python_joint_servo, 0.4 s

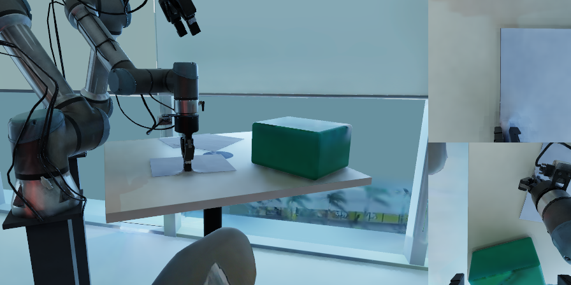R joints 49 -128 111 -93 -68 -40, 373 -299 415, 48 7 -87, -7 100 5, 88. L joints 28 -64 103 -130 -90 -55, 392 -179 27, 0 0 -100, 13 99 0, 9. Camera 131 -1109 331, 34 91 -23, 94 -35 0
right.servo_j([0.853, -2.227, 1.936, -1.629, -1.194, -0.702])
right.gripper.move(0.088)
left.servo_j([0.484, -1.110, 1.806, -2.264, -1.571, -0.955])
left.gripper.move(0.009)

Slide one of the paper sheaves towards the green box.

left.servo_j([0.491, -1.133, 1.806, -2.242, -1.568, -0.948])
left.gripper.move(0.040)
